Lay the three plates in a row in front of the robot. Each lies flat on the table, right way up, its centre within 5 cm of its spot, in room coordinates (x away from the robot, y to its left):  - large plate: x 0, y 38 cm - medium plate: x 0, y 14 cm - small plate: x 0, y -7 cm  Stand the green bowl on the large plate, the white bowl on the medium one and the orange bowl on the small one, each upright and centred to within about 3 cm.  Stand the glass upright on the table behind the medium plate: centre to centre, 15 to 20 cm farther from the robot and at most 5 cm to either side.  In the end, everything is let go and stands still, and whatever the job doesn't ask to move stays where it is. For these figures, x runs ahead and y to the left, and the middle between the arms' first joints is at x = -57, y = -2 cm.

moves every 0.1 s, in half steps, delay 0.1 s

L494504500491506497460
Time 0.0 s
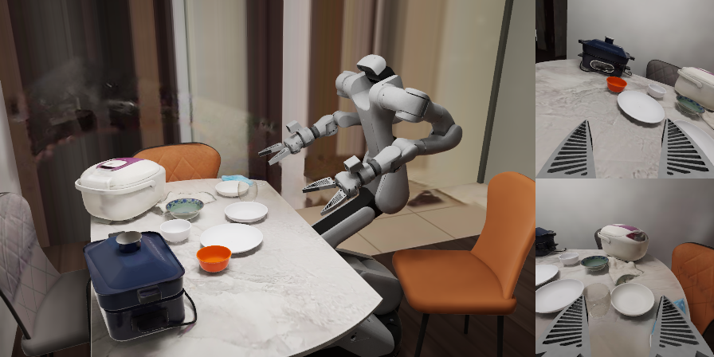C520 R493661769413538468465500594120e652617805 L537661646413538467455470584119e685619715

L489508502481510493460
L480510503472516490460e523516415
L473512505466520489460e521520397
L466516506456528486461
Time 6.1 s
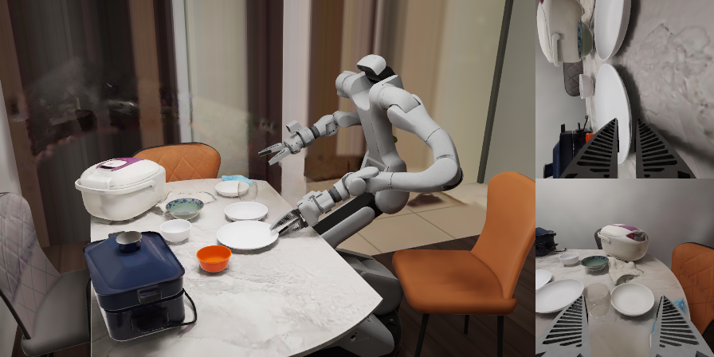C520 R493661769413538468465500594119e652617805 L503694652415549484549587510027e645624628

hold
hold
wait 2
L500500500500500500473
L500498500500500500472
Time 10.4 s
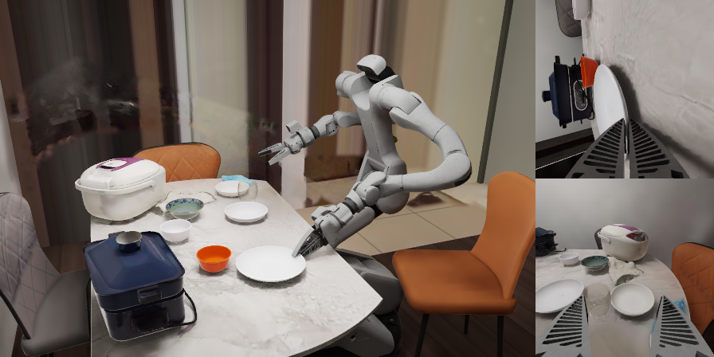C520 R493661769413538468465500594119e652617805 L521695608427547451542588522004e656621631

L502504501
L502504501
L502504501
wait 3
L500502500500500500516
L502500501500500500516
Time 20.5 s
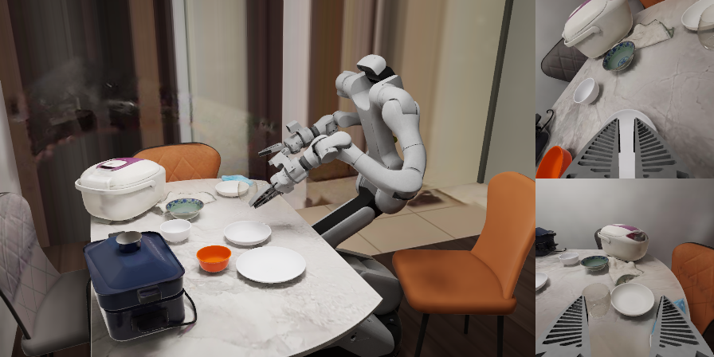C520 R493661769413538468465500594119e652617805 L477672664426567509550545574023e612634631

L361484483525490495500
L365486484525490496500
L376494488523492496500
L383498493522492498500
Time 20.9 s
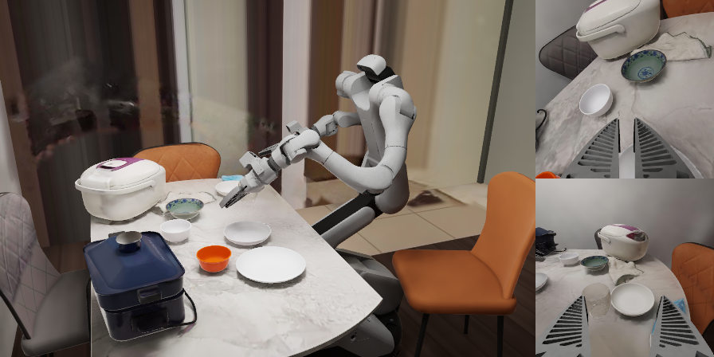C520 R493661769413538468465500594119e652617805 L455671660428568514546532583023e592633634

L392498492520494497500e413474534
L400500493518494496500
L424498497514496497500
L445496499511496500500
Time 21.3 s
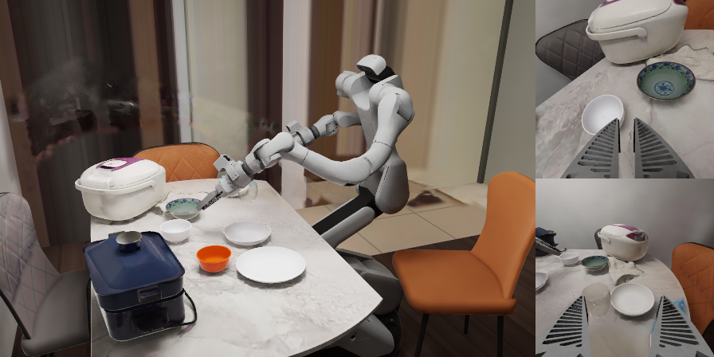C520 R493661769413538468465500594119e652617805 L433673658430568520543519588023e575628640

L470496500506498500500
L490498503
hold
hold
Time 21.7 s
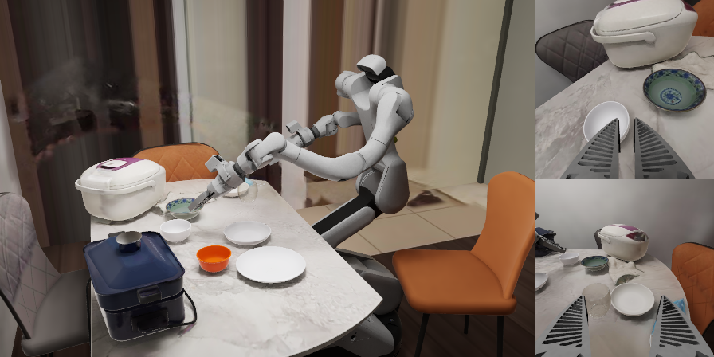C520 R493661769413538468465500594119e652617805 L429672657429568520542517589023e571625642

hold
hold
hold
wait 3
L484516503500500500514
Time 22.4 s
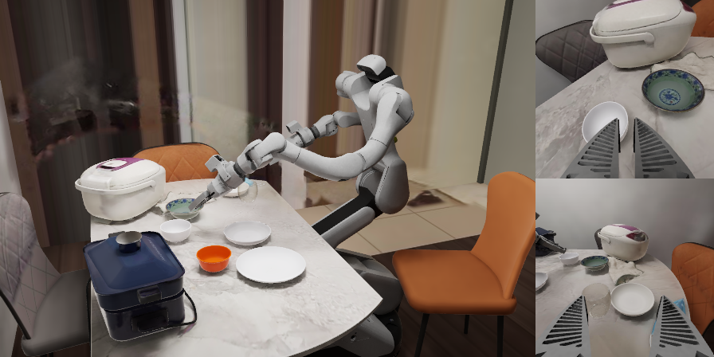C520 R493661769413538468465500594119e652617805 L429672658429568521542516589023e570625642

L470532506500500500514
L459544513500500500509
L456548516
L465542515
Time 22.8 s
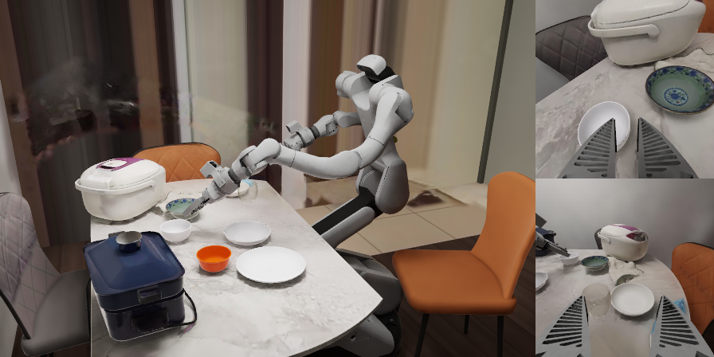C520 R493661769413538468465500594119e652617805 L424679658429568521541516590036e567623644

L475534510
L483530506
L483530506
L485528505
